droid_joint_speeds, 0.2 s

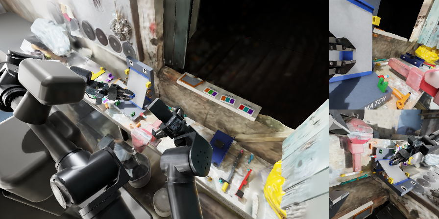R joints 21 -66 -30 -149 -34 36 53, 334 -180 244, 32 73 -60, 92 -11 36, 107. L joints -32 75 -68 -118 -15 -8 6, 421 143 95, 59 -76 -26, -40 0 -92, 20. Camera 12 -461 824, 48 41 -77, 65 -76 0

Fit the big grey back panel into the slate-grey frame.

[0.00, 0.00, 0.00, 0.00, 0.00, 0.00, 0.00, 0.00, -0.01, -0.03, 0.00, 0.04, -0.05, -0.01, 0.02, 0.96]
